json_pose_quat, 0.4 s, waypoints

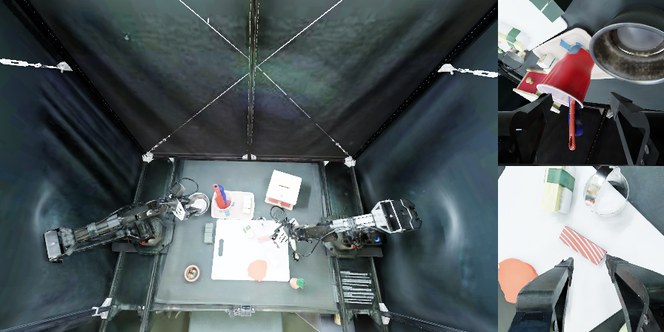R -7 -121 80, 10 53 -84, 70 -64 -32, 33. L 105 246 135, 27 -71 -65, 66 63 -41, 62. Camera -169 8 1127, 44 -1 -90, 2 -100 2
{"right": {"position": [-0.007, -0.121, 0.080], "rotation": [0.240, -0.892, -0.353, -0.150], "gripper": 0.033}, "left": {"position": [0.105, 0.246, 0.135], "rotation": [0.264, 0.285, 0.863, -0.324], "gripper": 0.062}}

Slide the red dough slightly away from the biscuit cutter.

{"right": {"position": [-0.078, -0.056, 0.076], "rotation": [0.071, -0.959, -0.270, -0.048], "gripper": 0.032}}
